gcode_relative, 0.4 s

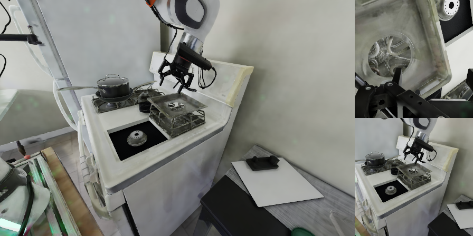R 553 -57 169, -32 26 -91, -71 57 41, 88. Camera 151 -411 353, 68 51 -53, 62 -78 5

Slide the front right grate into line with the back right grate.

G91 G1 X-0.2 Y0.3 Z-0.7
